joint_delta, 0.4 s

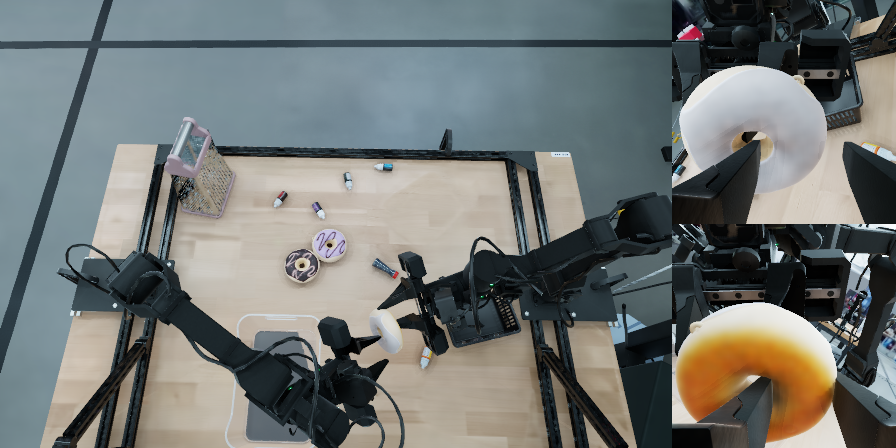R joints 13 82 24 58 -10 -30, -109 -71 217, -37 93 0, 81 32 50, 30. L joints -33 122 97 -18 -61 -6, -168 -57 202, 52 -79 -33, -80 -31 -51, 42. Camera -295 20 1034, 41 0 -91, 1 -100 0

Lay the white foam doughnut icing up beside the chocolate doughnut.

R500500500500499500485 L514509505522512518501
